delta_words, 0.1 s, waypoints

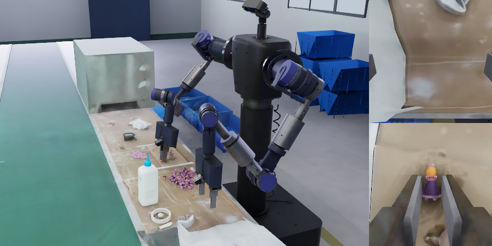R -105 854 1830, -14 99 -10, -55 1 84, 15. L 84 772 1309, 0 100 1, -36 -1 93, 90. Camera 877, 0 34 94, 100 0 0

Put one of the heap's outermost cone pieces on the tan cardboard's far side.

R right 0 cw 1 open 13 L down 1 away 2 tipaway 0
